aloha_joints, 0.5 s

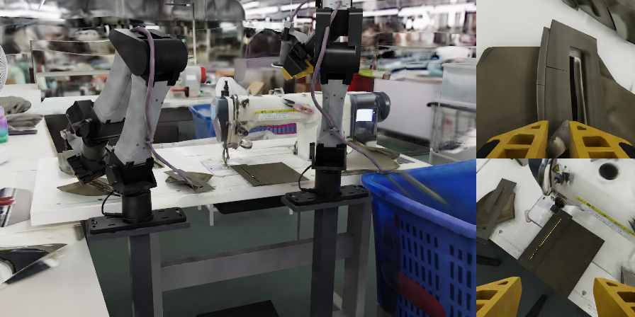R joints -28 60 77 -86 -36 -56, 202 -228 295, 54 38 -75, 57 -82 0, 50. L joints 25 63 13 6 14 -7, 262 309 48, 72 8 -69, 33 -91 25, 12. Camera -964 352 418, 91 -33 -27, -34 -94 0
[0.438, 1.108, 0.222, 0.100, 0.250, -0.117, 0.13, -0.497, 1.042, 1.345, -1.508, -0.629, -0.982, 0.53]

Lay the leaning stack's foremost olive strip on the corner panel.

[0.444, 1.109, 0.222, 0.100, 0.253, -0.111, 0.38, -0.497, 1.042, 1.345, -1.508, -0.629, -0.982, 0.54]
